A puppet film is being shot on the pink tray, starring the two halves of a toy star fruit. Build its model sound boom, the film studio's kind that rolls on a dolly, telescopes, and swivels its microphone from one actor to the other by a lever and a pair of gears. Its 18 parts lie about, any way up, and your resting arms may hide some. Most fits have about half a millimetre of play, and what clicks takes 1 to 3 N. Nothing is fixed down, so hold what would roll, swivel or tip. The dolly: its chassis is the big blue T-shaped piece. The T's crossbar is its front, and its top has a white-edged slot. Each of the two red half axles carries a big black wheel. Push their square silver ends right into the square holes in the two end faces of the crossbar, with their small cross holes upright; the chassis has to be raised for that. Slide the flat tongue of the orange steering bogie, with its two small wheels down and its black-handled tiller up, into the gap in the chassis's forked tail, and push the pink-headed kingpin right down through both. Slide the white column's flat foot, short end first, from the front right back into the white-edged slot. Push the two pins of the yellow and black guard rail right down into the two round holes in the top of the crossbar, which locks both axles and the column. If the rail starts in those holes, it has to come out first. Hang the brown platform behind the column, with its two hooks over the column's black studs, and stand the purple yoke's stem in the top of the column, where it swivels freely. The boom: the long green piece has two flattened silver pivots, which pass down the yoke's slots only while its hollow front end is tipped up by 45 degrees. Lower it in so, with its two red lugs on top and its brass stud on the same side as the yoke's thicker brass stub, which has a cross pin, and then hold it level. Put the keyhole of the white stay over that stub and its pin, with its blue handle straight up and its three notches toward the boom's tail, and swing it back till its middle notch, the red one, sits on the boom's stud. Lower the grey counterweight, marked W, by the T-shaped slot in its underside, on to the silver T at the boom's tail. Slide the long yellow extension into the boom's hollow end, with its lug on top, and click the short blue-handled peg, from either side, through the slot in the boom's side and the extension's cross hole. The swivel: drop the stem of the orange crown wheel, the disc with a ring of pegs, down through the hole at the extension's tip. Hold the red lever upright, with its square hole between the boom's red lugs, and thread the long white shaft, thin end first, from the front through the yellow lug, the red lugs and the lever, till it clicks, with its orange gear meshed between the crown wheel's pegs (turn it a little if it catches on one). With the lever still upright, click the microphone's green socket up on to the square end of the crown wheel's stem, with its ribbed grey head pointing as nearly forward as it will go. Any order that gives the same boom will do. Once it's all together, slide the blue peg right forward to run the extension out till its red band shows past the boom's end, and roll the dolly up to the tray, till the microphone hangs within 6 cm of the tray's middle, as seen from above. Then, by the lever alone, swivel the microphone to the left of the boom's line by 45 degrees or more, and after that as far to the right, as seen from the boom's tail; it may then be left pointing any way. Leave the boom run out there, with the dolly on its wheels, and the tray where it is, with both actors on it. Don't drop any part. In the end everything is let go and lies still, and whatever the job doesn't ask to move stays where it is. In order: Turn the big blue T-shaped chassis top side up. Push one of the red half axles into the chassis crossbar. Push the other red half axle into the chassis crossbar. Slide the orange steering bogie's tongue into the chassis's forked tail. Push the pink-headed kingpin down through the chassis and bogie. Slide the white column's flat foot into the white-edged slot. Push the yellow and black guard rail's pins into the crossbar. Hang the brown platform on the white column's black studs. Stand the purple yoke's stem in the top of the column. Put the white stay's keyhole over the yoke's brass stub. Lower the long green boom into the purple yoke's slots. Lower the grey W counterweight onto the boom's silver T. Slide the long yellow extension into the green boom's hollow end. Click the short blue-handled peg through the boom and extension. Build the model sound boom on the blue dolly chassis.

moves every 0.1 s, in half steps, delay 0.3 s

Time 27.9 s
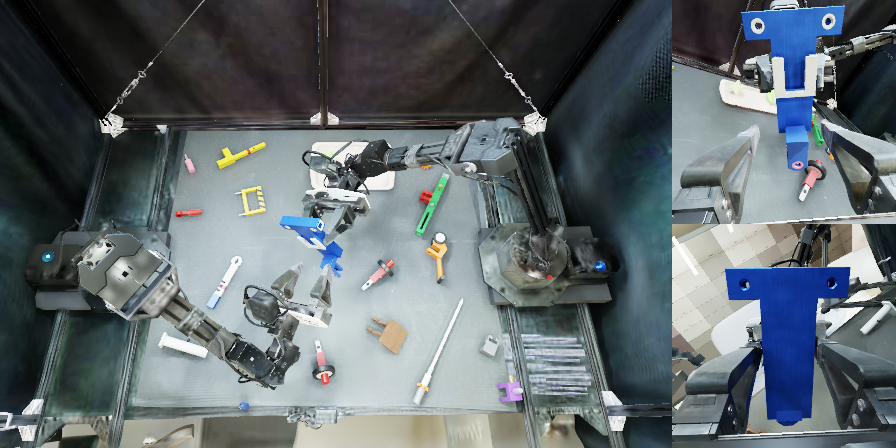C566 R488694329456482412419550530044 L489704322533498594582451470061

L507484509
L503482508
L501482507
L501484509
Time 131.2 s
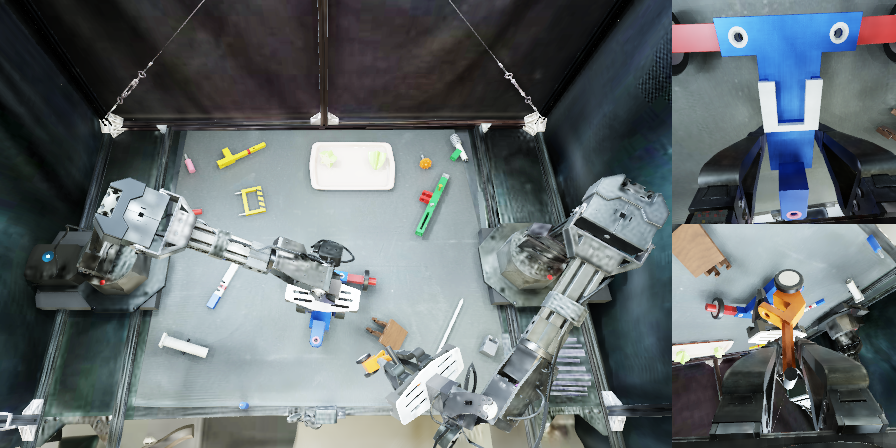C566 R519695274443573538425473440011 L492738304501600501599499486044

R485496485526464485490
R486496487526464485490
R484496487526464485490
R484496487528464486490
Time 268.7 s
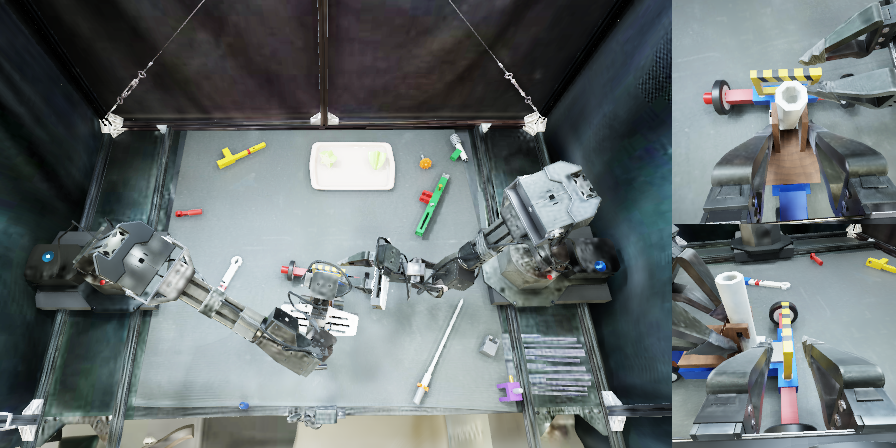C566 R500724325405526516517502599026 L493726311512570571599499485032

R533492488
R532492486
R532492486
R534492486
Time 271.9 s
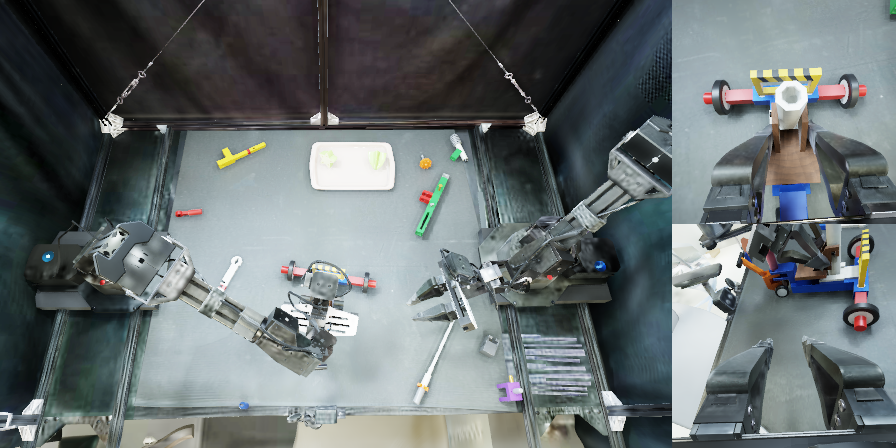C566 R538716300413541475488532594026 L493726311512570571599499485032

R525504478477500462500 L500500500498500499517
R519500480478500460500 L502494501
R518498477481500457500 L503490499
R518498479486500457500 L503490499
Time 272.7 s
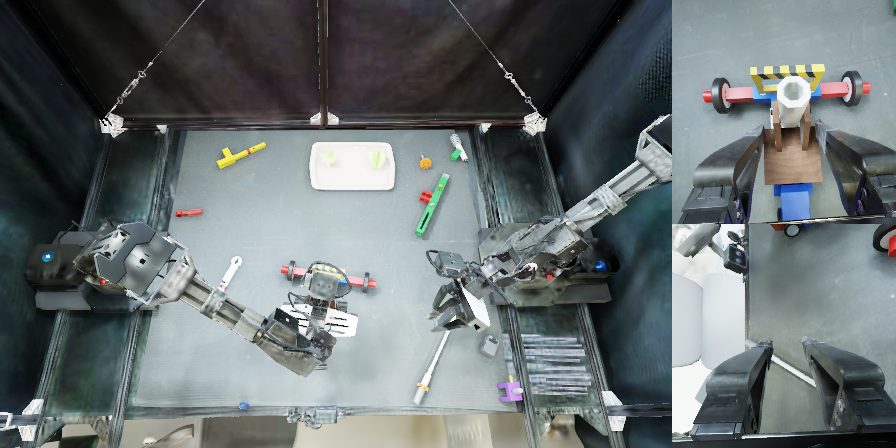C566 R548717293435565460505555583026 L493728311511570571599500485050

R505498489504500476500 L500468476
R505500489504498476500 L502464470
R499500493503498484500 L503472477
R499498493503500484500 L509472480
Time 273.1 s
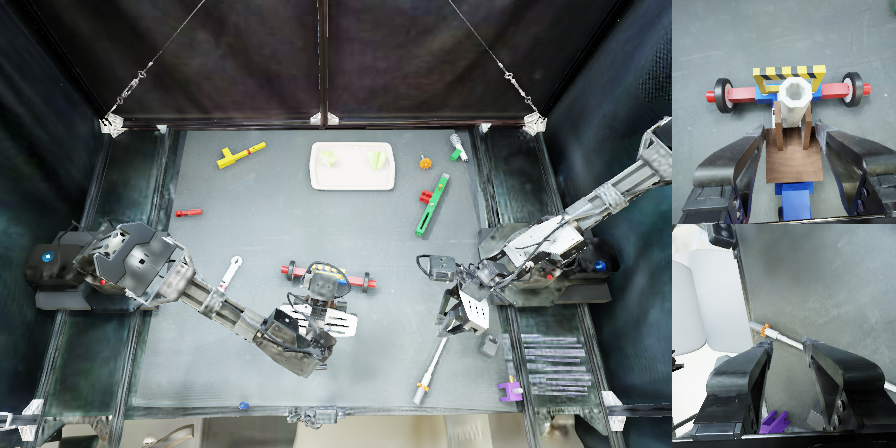C566 R551717291451577459517555582026 L492726311510570571599500486050

R499498491504500480500 L513470480
R502498490506500476500 L516468474
R500496489505500478500 L513476475
R501498492505500478500 L517482475503510499500
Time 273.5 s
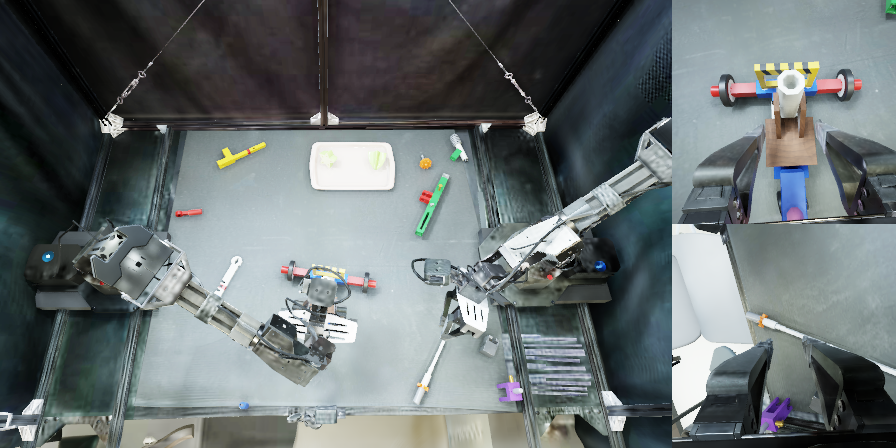C566 R553717290460582460522551583026 L493722307511570571599499486050

R502498490508498477500 L518486477506518496500
R502496490508498475500 L525484478509524495500
R499496491507500479500 L521486483507520494500
R502496490507498479500 L520482485507520494500
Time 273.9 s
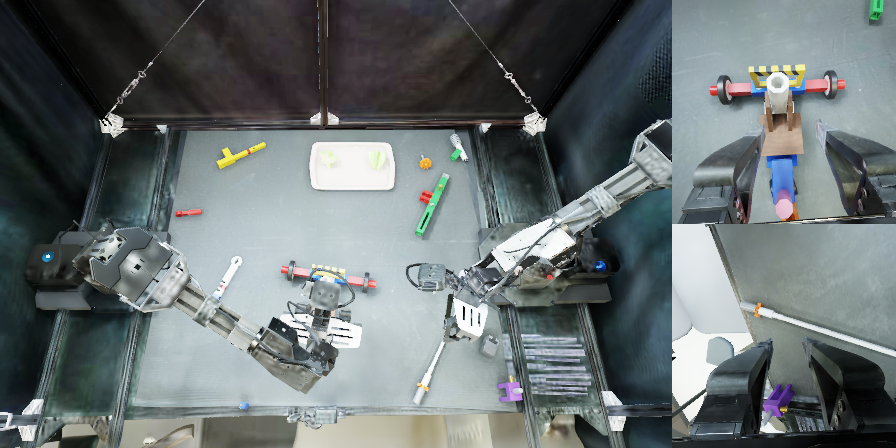C566 R555717288472588463529545585026 L495717304514569571599498483050

R502498490510498478500 L523480488507522494500
R503498488510498476500 L524474484508526492500
R502498490509498480500 L524472484506524492500
R510496482506492485500 L520476485505520493500
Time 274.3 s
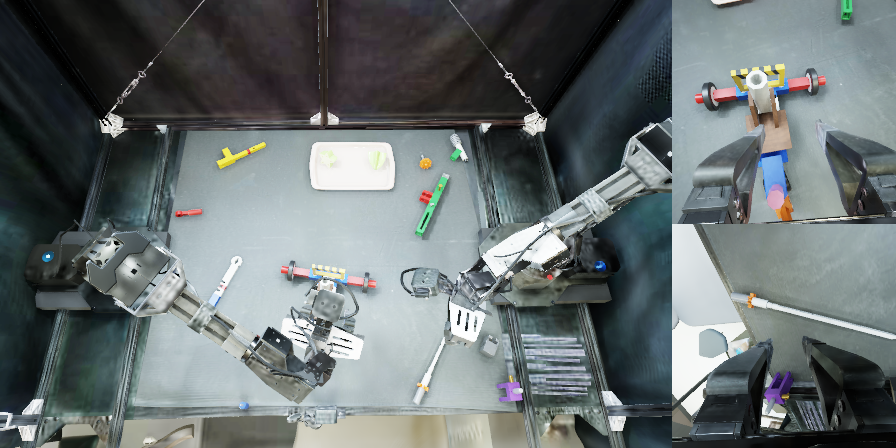C566 R557717287484593467534537586026 L498716301524566571596496471050

R517496477507488490500 L519478486505518493500
R523496473507486490500 L518478488505518493500
R523496471504486491500 L520478489505518493500
R522496475504486491500 L520476489505518493500
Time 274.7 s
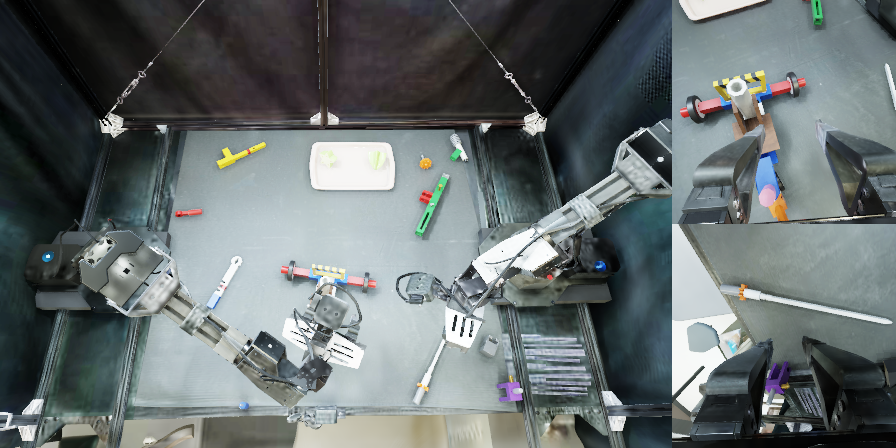C566 R558717287494595471537529588026 L502713299534563570592494461050

R522496475506486492500 L517478490506516496500
R521494472506486492500 L516478489506516496500
R523494473506486492500 L518478488505518493500
R523494473506486492500 L518478488505518493500
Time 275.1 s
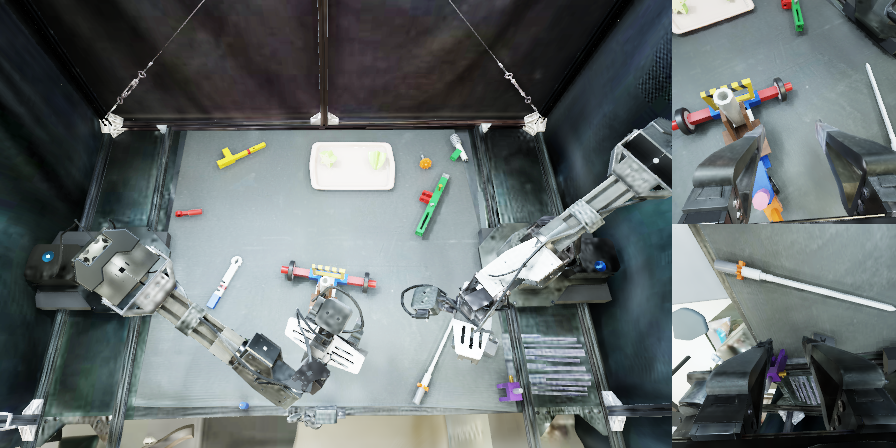C566 R563716283502596474531524592026 L505710297543560568587493451050

R523496473507486490500 L519476486505518493500
R523496473508486491500 L518476484505518493500
R519494476506488492500 L516478487504516495500
R521494476507486494500 L516480487504518495500
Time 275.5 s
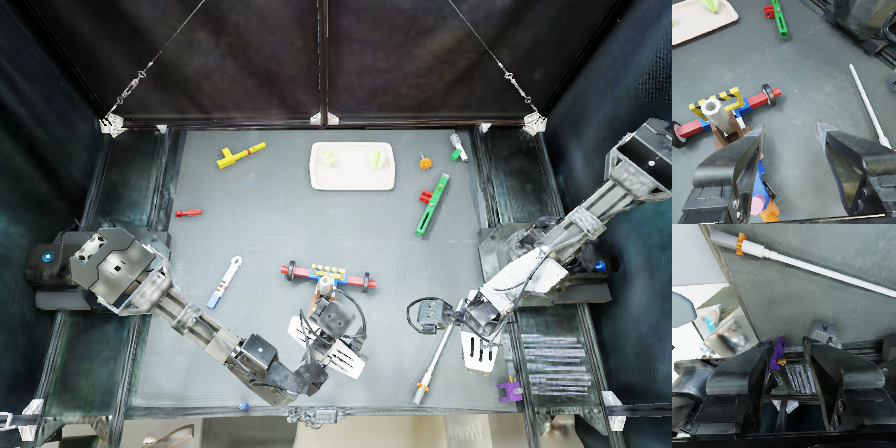C566 R568715279509597478525520595026 L508708296550557565582492443050

R522496475507486494500 L517478490505518493500
R523496473508486492500 L518476488505518493500
R523496473508486492500 L519476486507518494500
R523494473508486492500 L519476486507518494500
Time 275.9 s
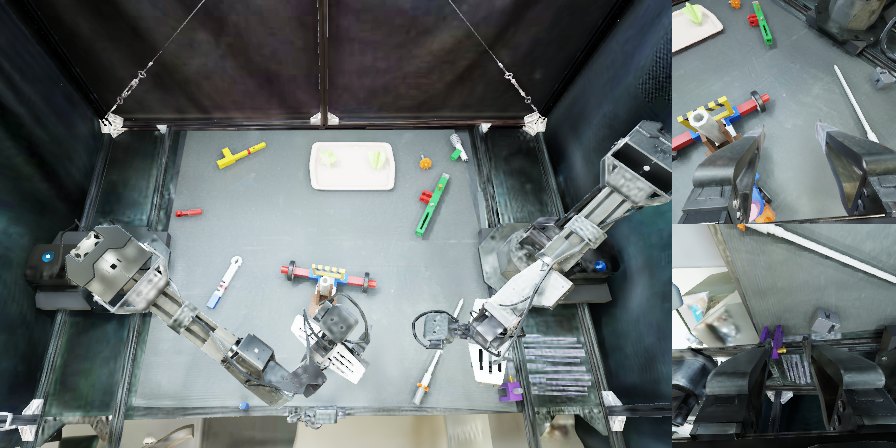C566 R572715276514597482519515597026 L510707294556554562577492437050

R520494474507488494500 L516480487504516495500
R519496476507488494500 L516478487504516495500
R522496475509486495500 L516476487505516493500
R523494473509486495500 L518476488505518493500
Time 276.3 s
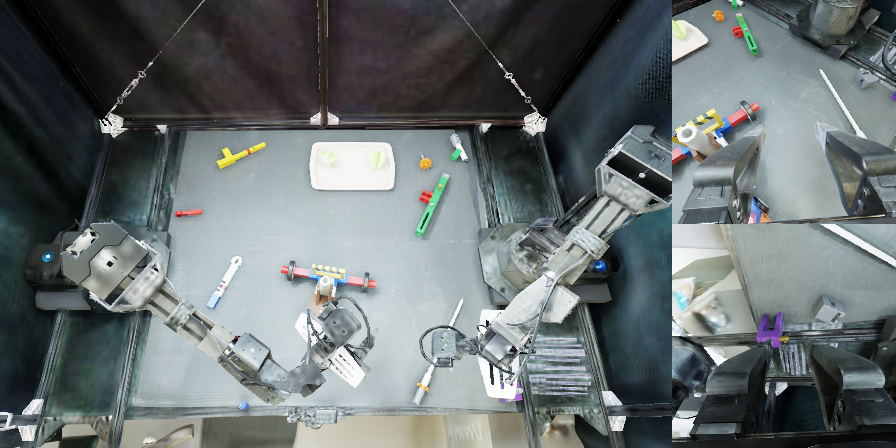C566 R577714272520597488511510599026 L513704293564551558570492429050

R525496472509486495500 L518476488505518493500
R525496472509486495500 L518474488505518493500
R521496476509488495500 L516478489504516495500
R520498478506492496500 L520476489507518494500
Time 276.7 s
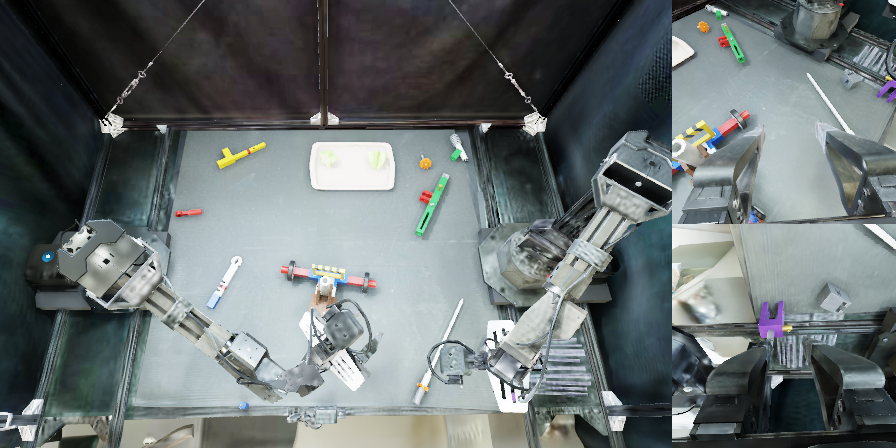C566 R581714269523597494504505600026 L516702291571548553563492423050

R521502476503494497500 L524472489508522492500
R522506475 L528470490508524491500
R519506476 L525472493508522492500
R512502481 L526472496508520492500
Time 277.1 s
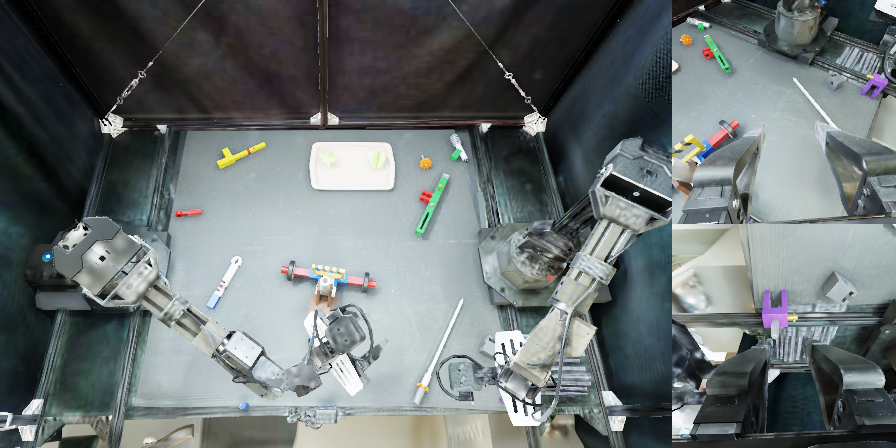C566 R585713266526597500498501600026 L519700288577544546554492416050

R503500488 L527472494508520492500
R500498489 L527472494508520492500
R499498491 L526474496505520493500
R499498491 L520478500505514493500
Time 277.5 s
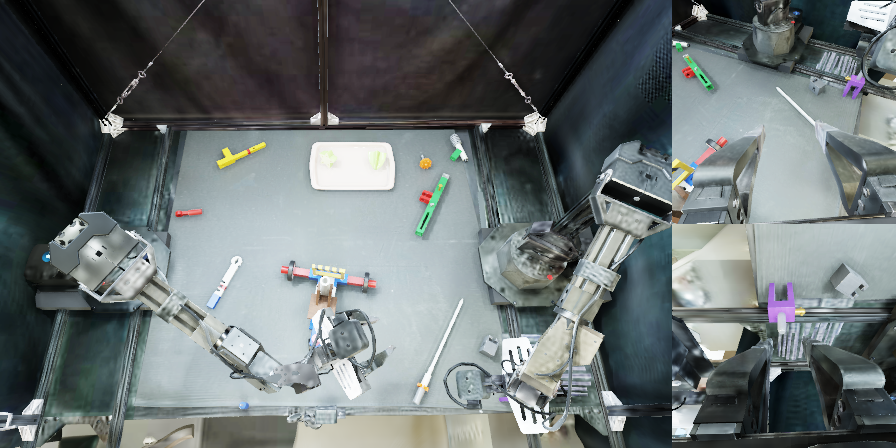C566 R588714264526597501497500600026 L522697285583540538544494410050

R499498491 L517480501504512495500
R501500494 L516480498504512495500
R502500496 L516480498504514495500
L517476501505512493500
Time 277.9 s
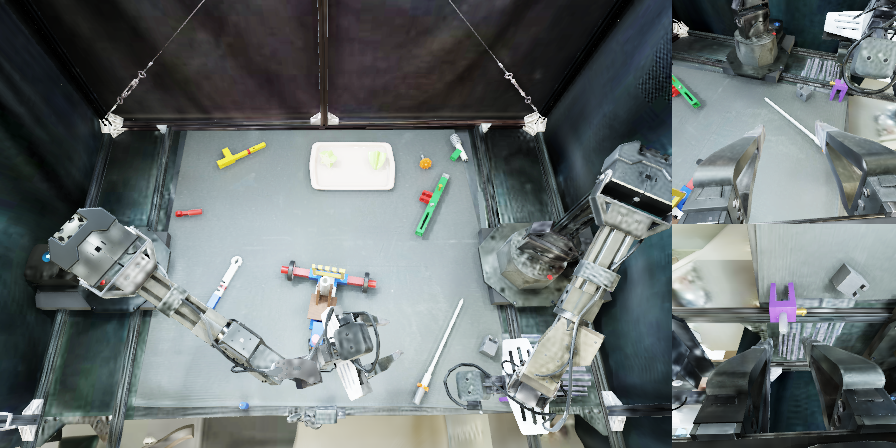C566 R588714264526597501497500600026 L526694283588536529533495406050

L516478503504510495500
L514482502504510495500
L514482504504508495500
L512482503502508496500
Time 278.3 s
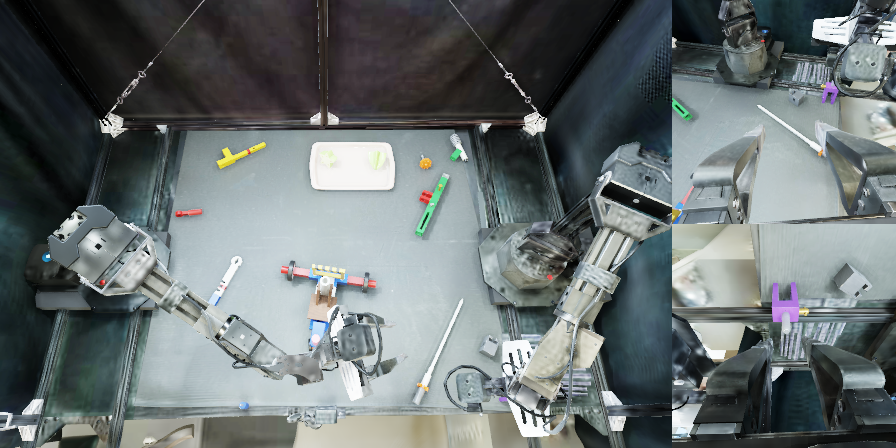C566 R588714263526596501497500600026 L528692282591534523525497403050

L511484505
L513484506
L513482506
L516482503
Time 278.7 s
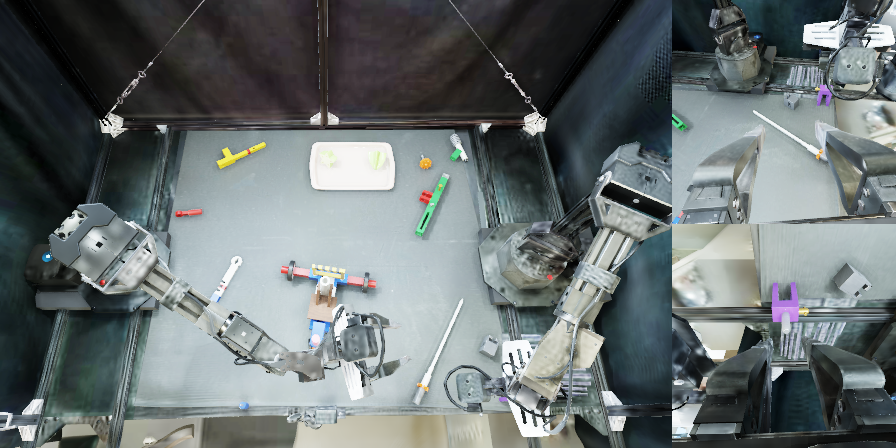C566 R588714263526596501497500600026 L530691281593532518520498402050

L518484503
L518490503
L518494503
L520500500
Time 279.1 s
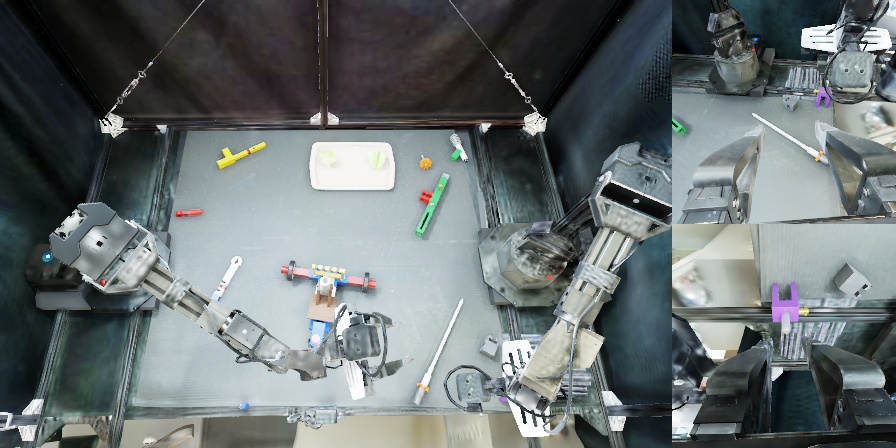C566 R588714263526596501497500600026 L531690280593532518519498402050

L519502502
L514502502
L512504503
L511504505
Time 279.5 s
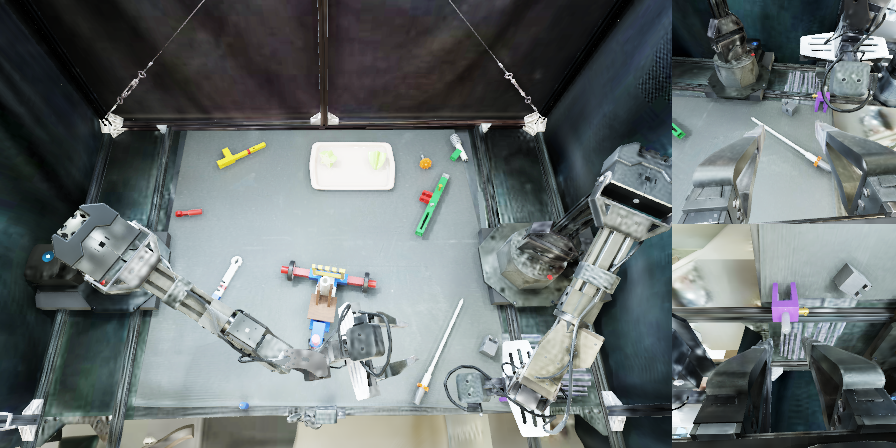C566 R588714263526596501497500600026 L533688280593531517519498402050

L511504505
L508504506
L505500504
hold
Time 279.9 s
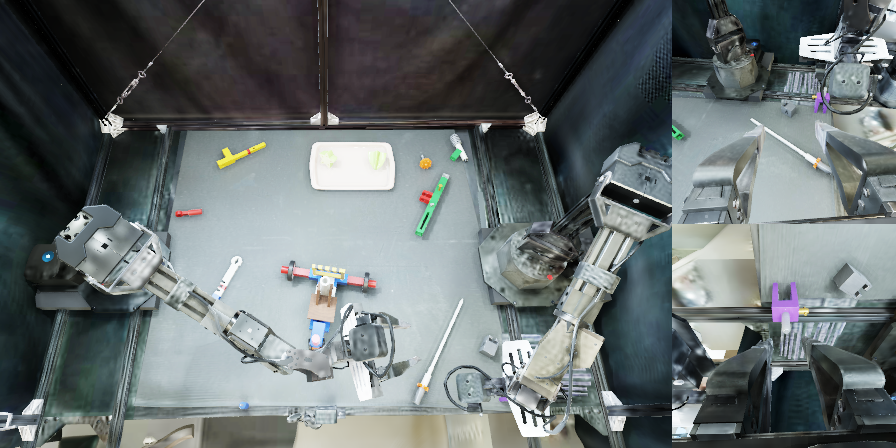C566 R588714263526596501497500600026 L534688280593531518519498402050

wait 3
R503510499
R504518500
R507524503
R510526507
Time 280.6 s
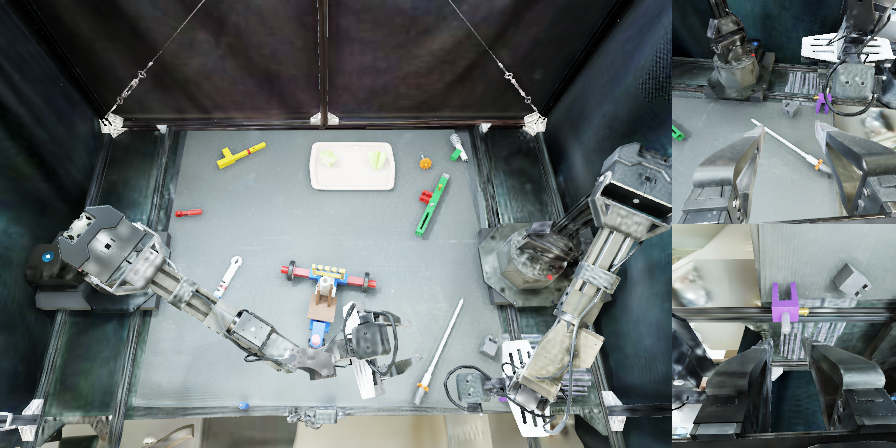C566 R588714263526596501497500600026 L534688281593531518519498402050

R512526507
R512524507
R512524507
R509522508
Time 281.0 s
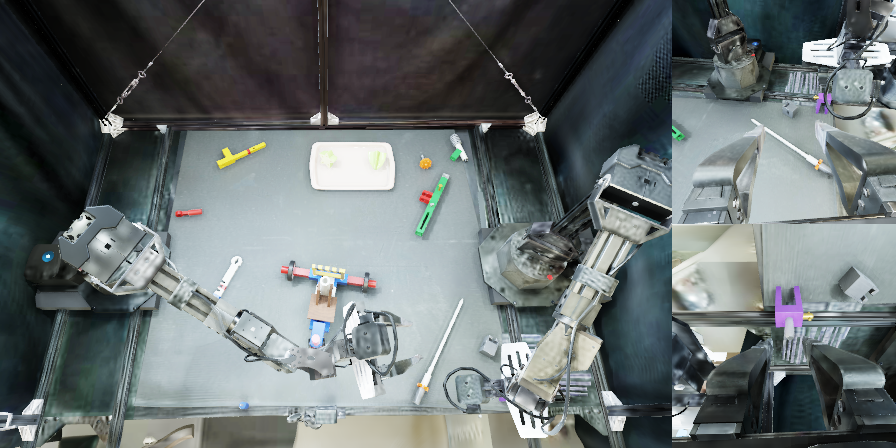C566 R588717262526597500497501600026 L534688281593531518519498402050

R509518508
R509516508
R509514508
R509516508
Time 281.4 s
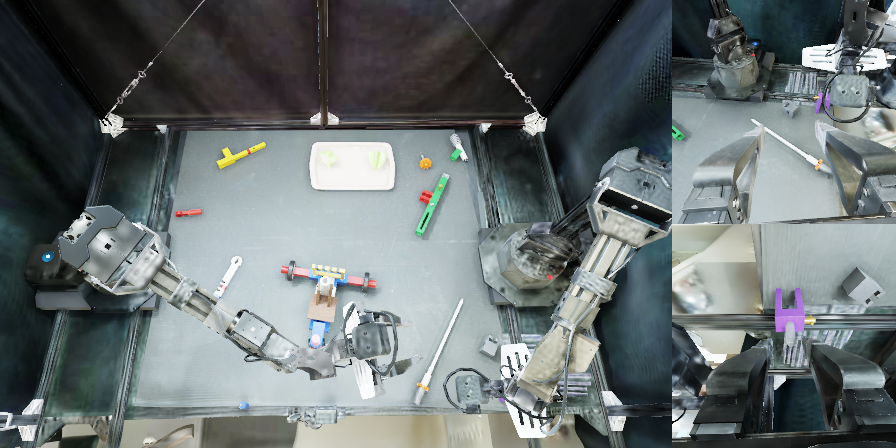C566 R589720262526597500498501600026 L534688281593531518519498402050

R509516508
R509518508
R509518508
R509516508
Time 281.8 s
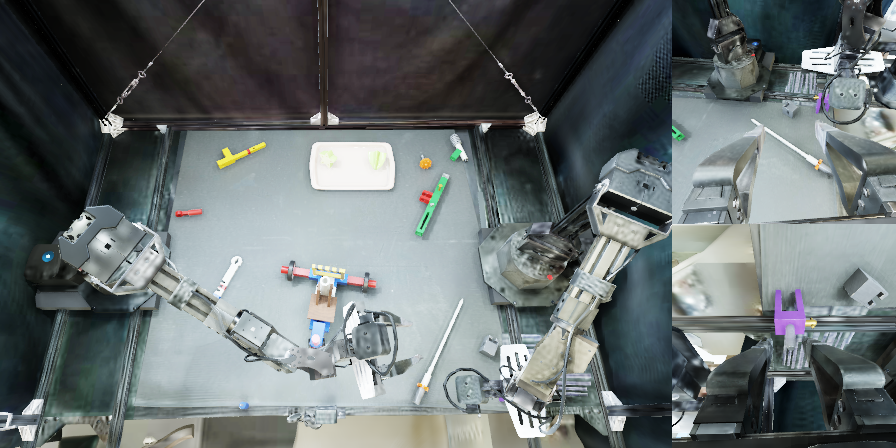C566 R589722262526597500498501600026 L534688281593531518519498402050

R509518508
R508516508
R509516508
R508514508
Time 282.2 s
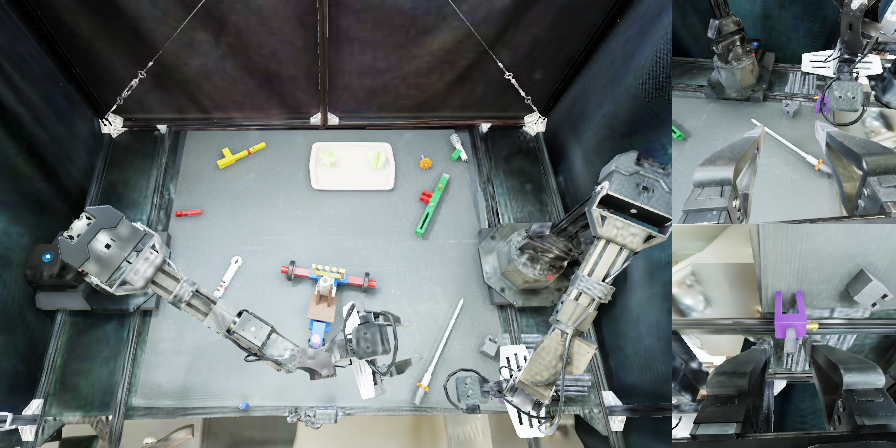C566 R590724262526597500498501600026 L534688281593531518519498402050

R509512508
R509510510
R507506509
R507506509
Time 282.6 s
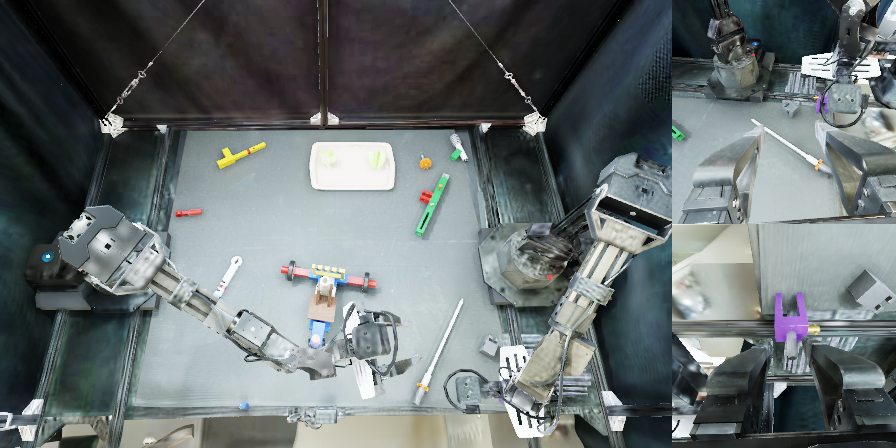C566 R590725262526597500498501600026 L534688281593531518519498402050

R507506509
R504504506
R503502503
hold
hold
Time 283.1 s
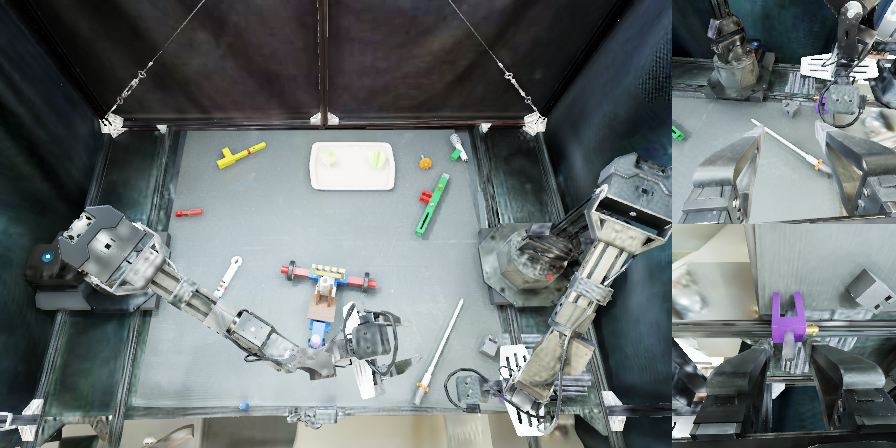C566 R591726262526597500497501600026 L534688281593531518519498402050

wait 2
R499500502502500501475
R500500500502500501475
R500500500502500501486
R500500500500500500491
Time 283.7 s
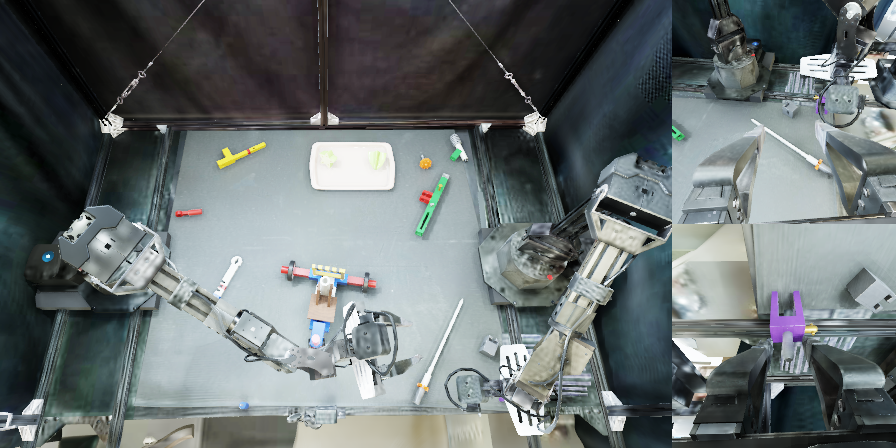C566 R591726263526596501497500600020 L534688281593531518519498402050

R500500500500500500491
R498500499500500500491
R498488499
R500476500
R497466497
R495456491
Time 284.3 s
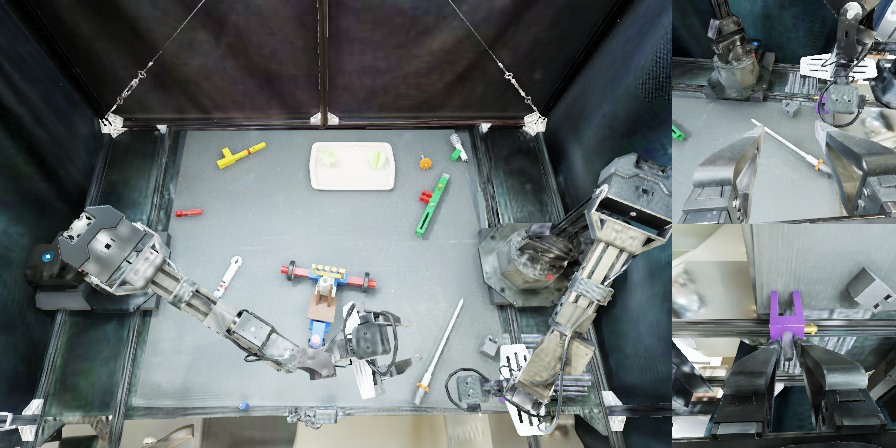C566 R591726263526596501497500600010 L534688281593531518519498402050

R495466491
R495478491
R495486491
R495486491
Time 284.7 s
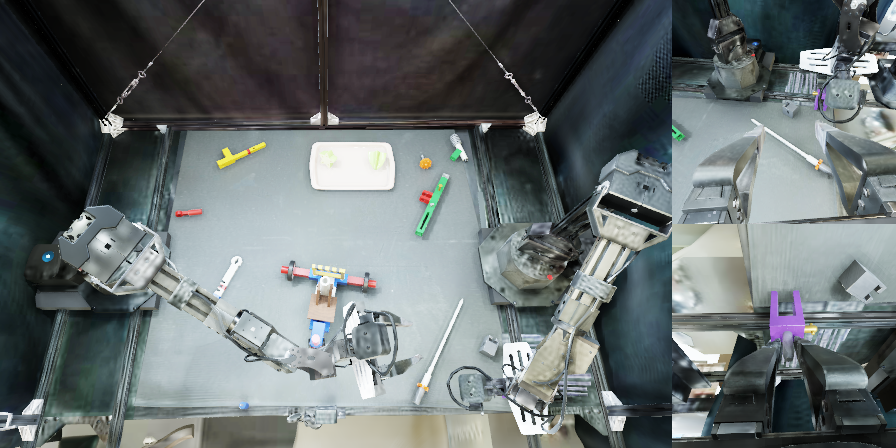C566 R592723264527596503496498600010 L534688281593531518519498402050

R494486489
R496490494
R497494497
hold
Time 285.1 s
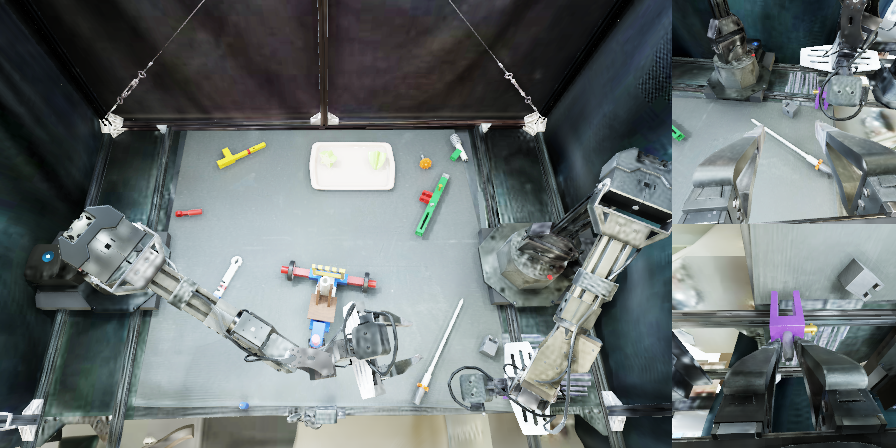C566 R592721264527596502496499600010 L534688281593531518519498402050

hold
hold
hold
hold
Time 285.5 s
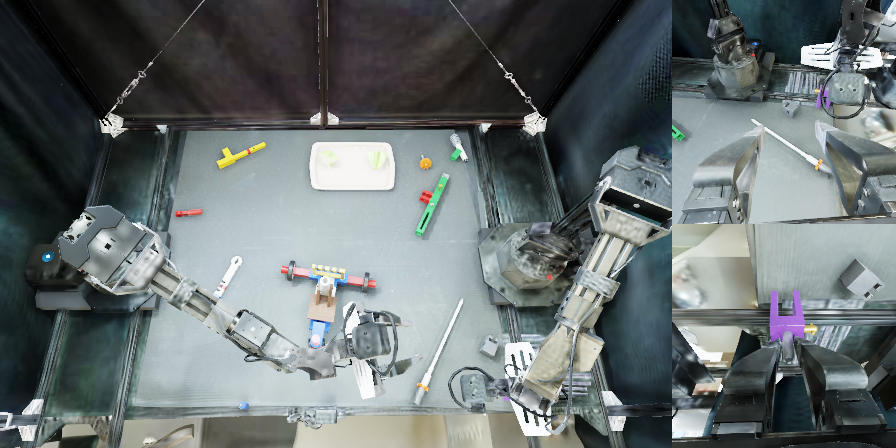C566 R591720263526596501496500600010 L534688281593531518519498402050

hold
R495490502
R491480507
R486472507
R488480508
R483484508498498514491
R477486512497496527491
R482490512498498525491
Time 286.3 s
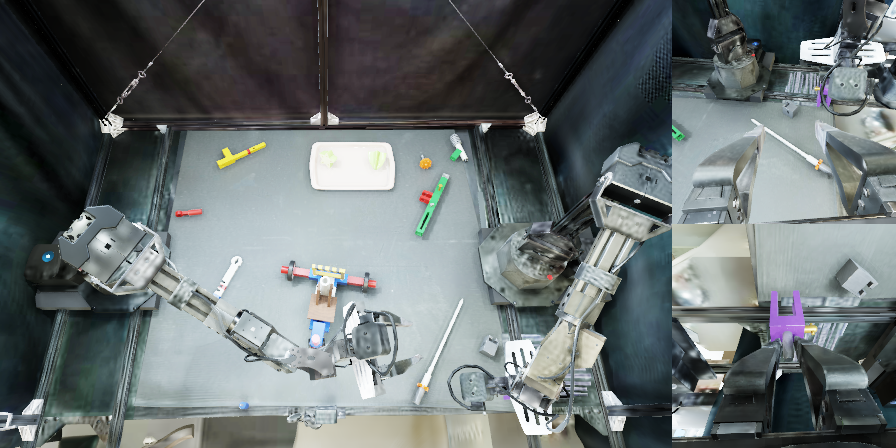C566 R590717264526596501497500600010 L534688281593531518519498402050

R485494515499496528491
R481498520498496534491
R487500516500496526491
R486500518499494528491
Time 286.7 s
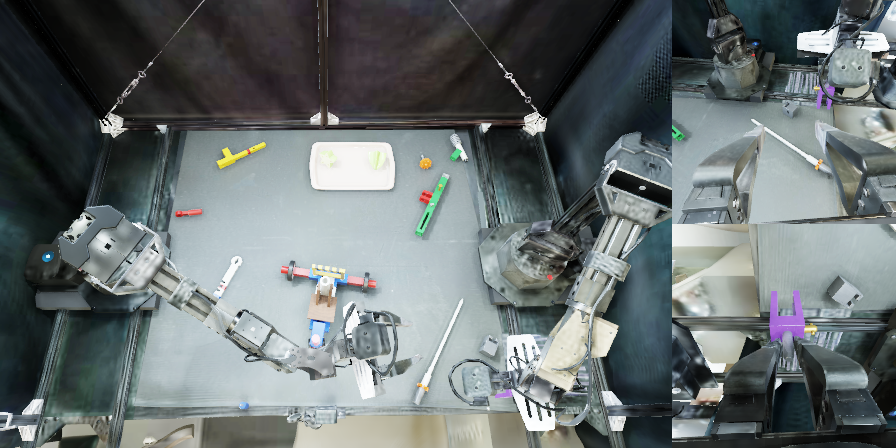C566 R586713265513599499497502600010 L534688281593531518519498402050

R481498520500496535491
R487502516500496526491
R485502515501494529491
R478500521500496535491
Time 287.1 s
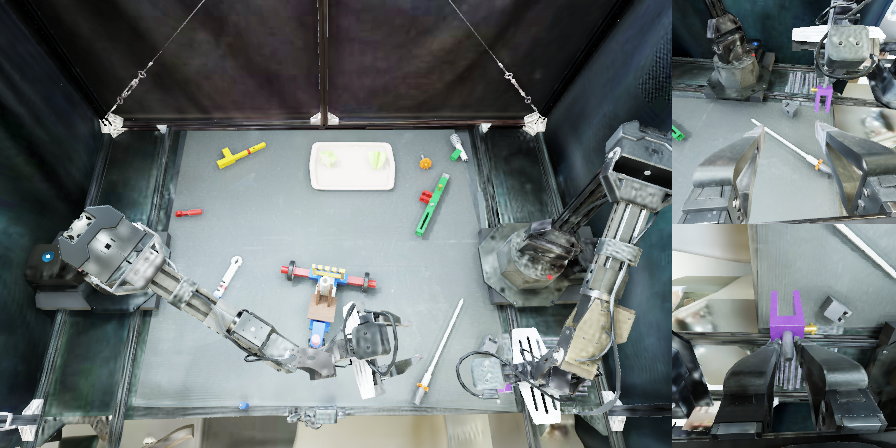C566 R583712266498600497496503600010 L534688281593531518519498402050

R485502515502494527491
R483500514501494529491
R477500518500496535491
R485502515502494527491
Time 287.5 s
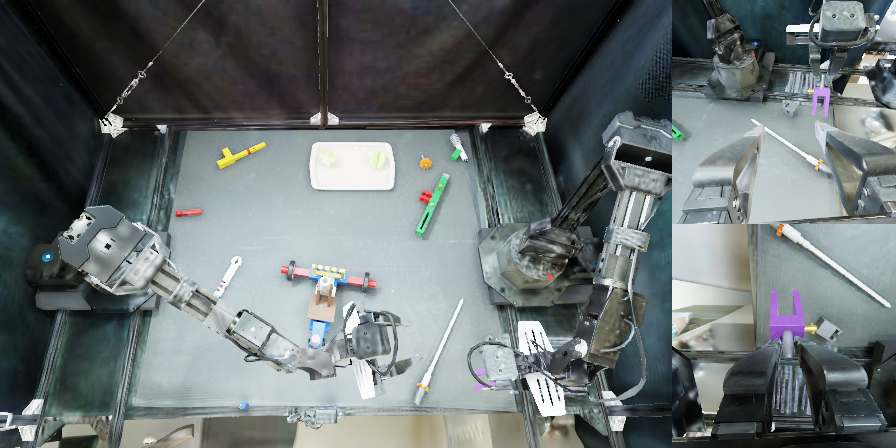C566 R579709269477597494495505600010 L534688281593531518519498402050

R482502516503492529491
R476500520502494536491
R483502514503494529491
R483500514502492531491
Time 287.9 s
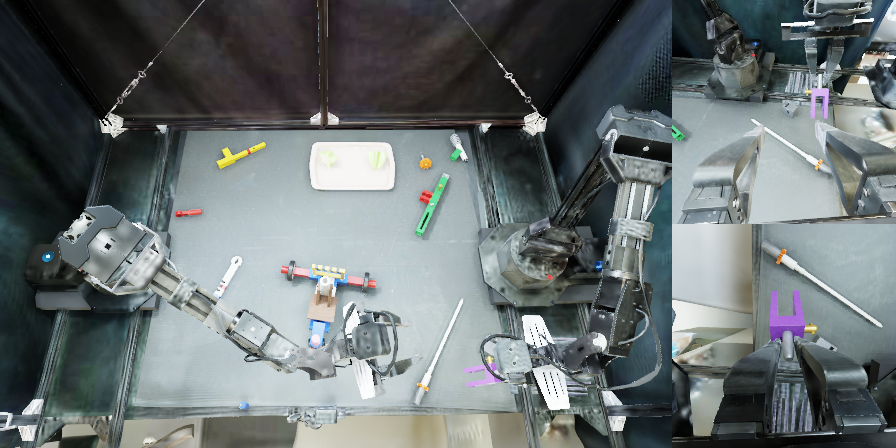C566 R576707270461592492493506600010 L534688281593531518519498402050

R474498519502496536491
R480502515503494528491
R478500516504494530491
R474498519503496538491
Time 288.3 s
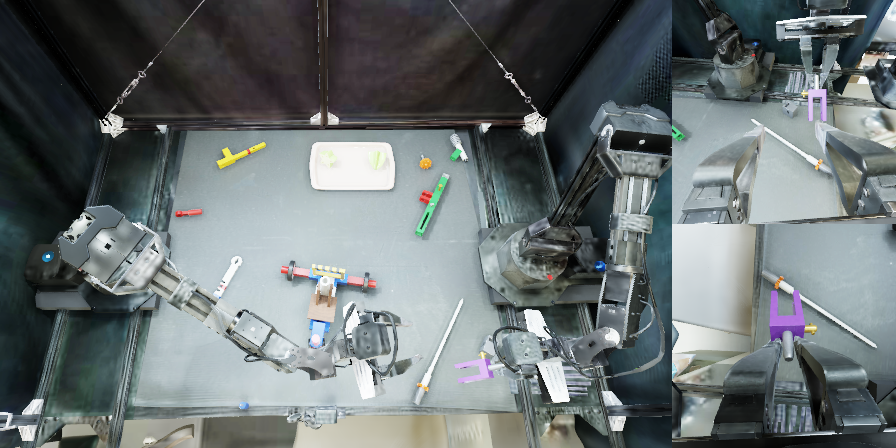C566 R572705272444582489491507599010 L534688281593531518519498402050

R482500516504496530491
R480500515504494532491
R474498519503494538491
R480498515504494530491
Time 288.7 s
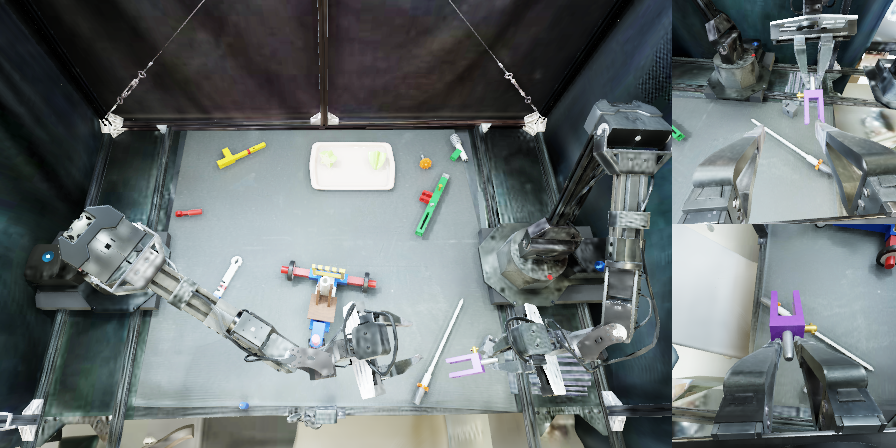C566 R569704274431571487489508599010 L534688281593531518519498402050

R480498515506494531491
R475496518505496539491
R481500514506496531491
R483500514506494531491
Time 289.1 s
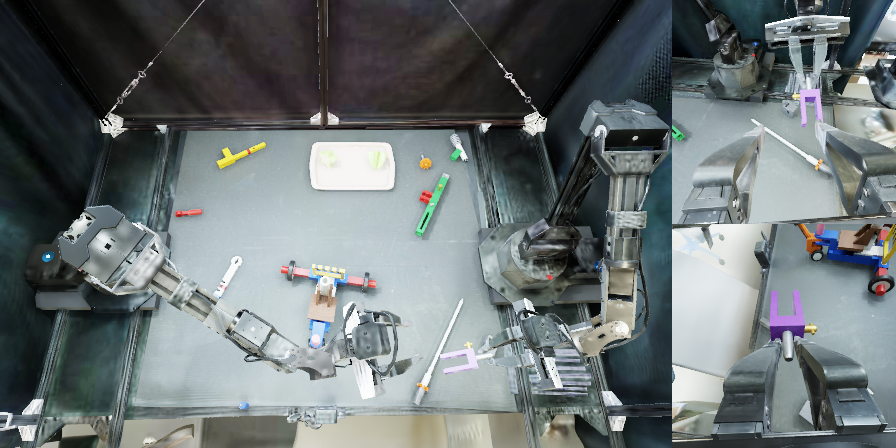C566 R566702276420557485487508599010 L534688281593531518519498402050

R478498516505496535491
R483500514506496531491
R483498514508496532491
R484498513508496532491
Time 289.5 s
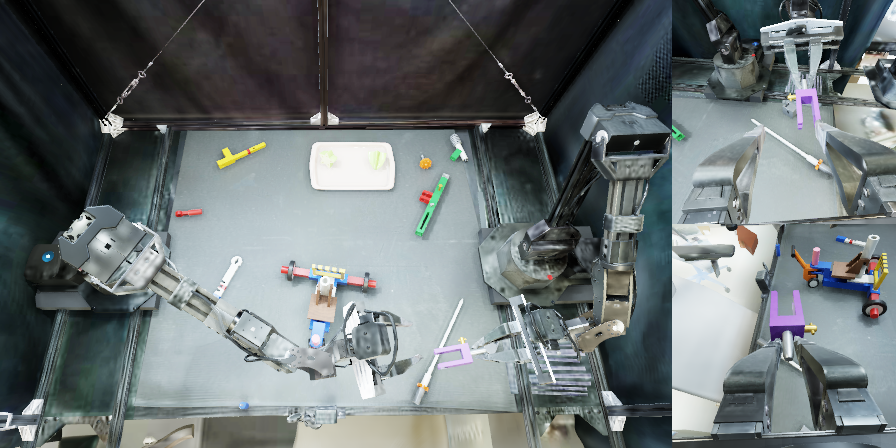C566 R562700278411542484485508599010 L534688281593531518519498402050

R481496514505496533491
R489500510508496523491
R488502512508496521491
R487502514508498523491
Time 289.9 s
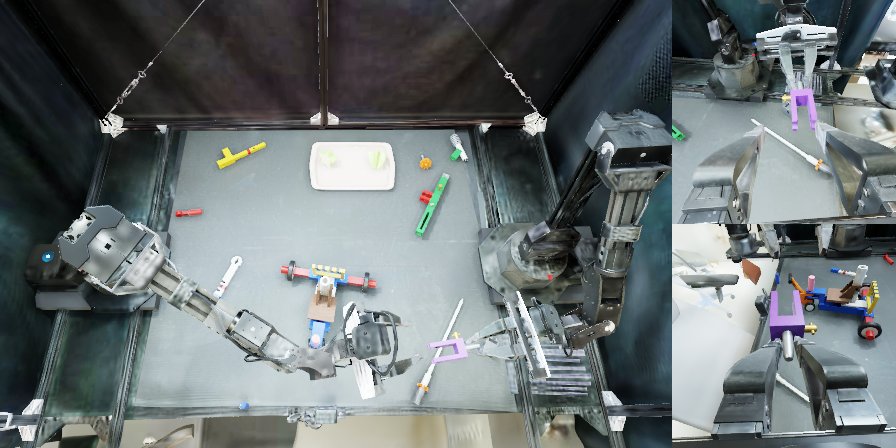C566 R559698280405526483484507599010 L534688281593531518519498402050

R485500515507498525491
R487500516508498523491
R490502513507498518491
R490504513507500514491
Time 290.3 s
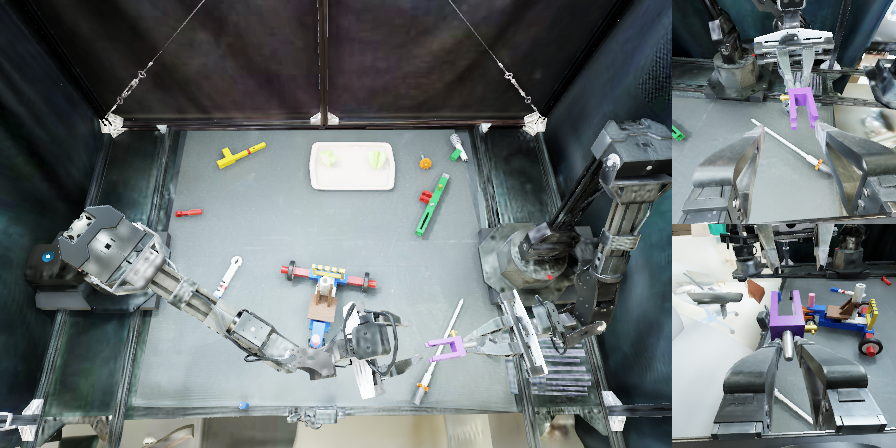C566 R557696281403514481482506598010 L534688281593531518519498402050

R489504515508500512491
R488504517507500509491
R489504515507500509491
R489502515507500509491
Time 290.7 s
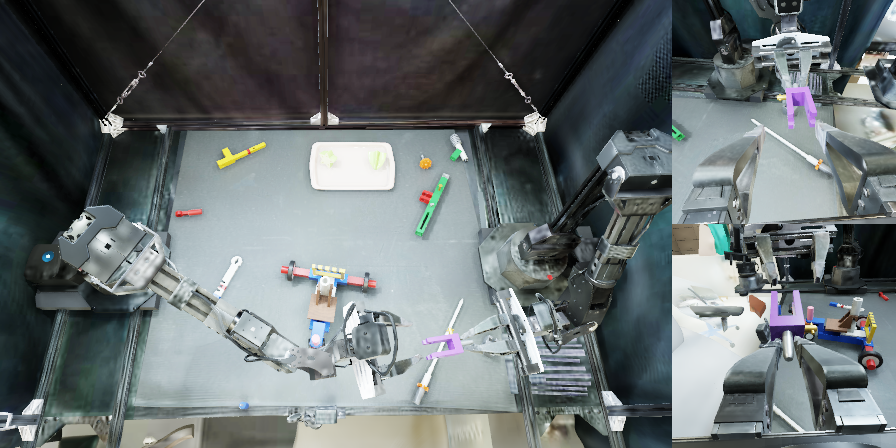C566 R556695281402505481481505598010 L534688281593531518519498402050

R489504515509500508491
R491504516509500508491
R492504514508500508491
R492506514507500509491
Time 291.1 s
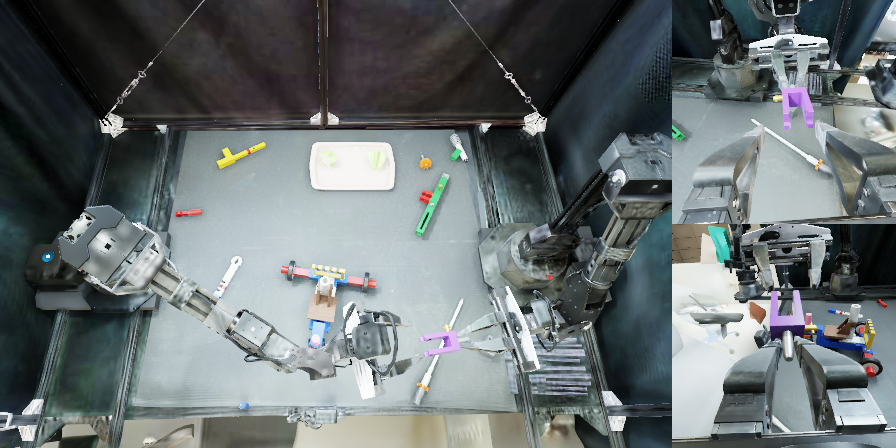C566 R554694282402501481481505598010 L534688281593531518519498402050

R489504515507500509491
R491506516509500508491
R494508513508500506491
R498510510509498504491
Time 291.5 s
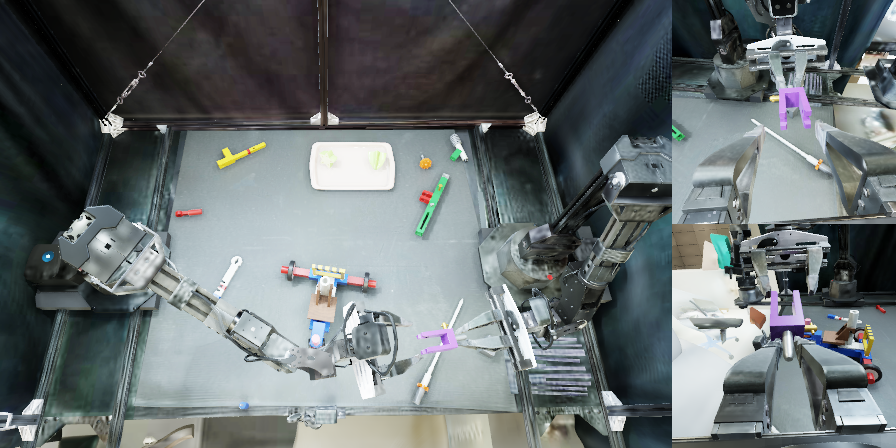C566 R553694283402498481481504598010 L534688281593531518519498402050

R500510511508500501491
R498510510508500501491
R500510511508500501491
R499508506508500501491
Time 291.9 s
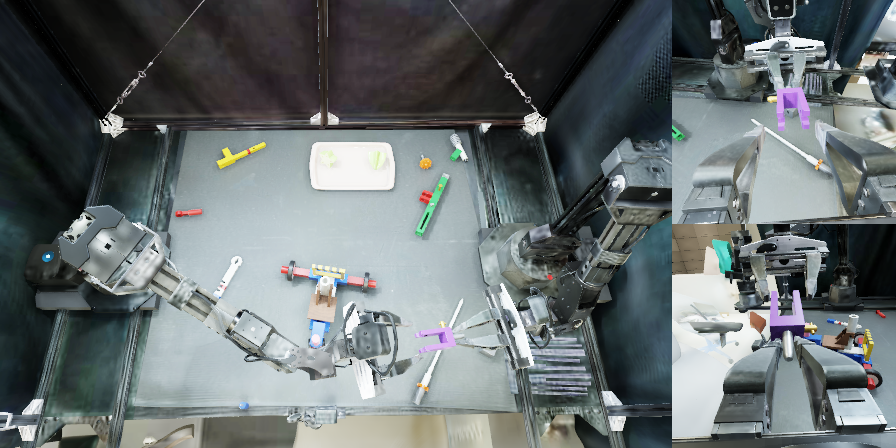C566 R552693284402495481480504598010 L534688281593531518519498402050

R501504503
hold
hold
hold
